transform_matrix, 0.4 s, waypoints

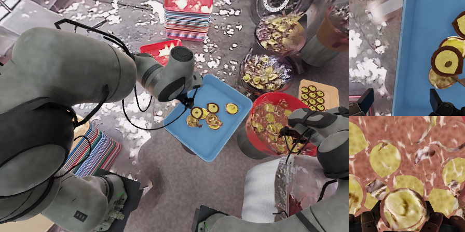R 552 -557 383, -3 3 -100, -17 -98 -3, 70. L 476 77 586, 3 0 -100, -25 -97 -1, 88. Camera 118 -19 1309, 37 12 -92, 31 -95 0
right matrix: 0.984 -0.175 -0.032 0.552 -0.174 -0.984 0.034 -0.557 -0.037 -0.028 -0.999 0.383; gripper: 0.070
left matrix: 0.966 -0.255 0.033 0.476 -0.255 -0.967 0.005 0.077 0.031 -0.013 -0.999 0.586; gripper: 0.088

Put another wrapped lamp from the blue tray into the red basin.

right matrix: 0.984 -0.174 -0.032 0.553 -0.173 -0.984 0.033 -0.558 -0.037 -0.027 -0.999 0.374; gripper: 0.088
left matrix: 0.967 -0.254 0.030 0.525 -0.254 -0.967 0.005 -0.031 0.028 -0.013 -1.000 0.580
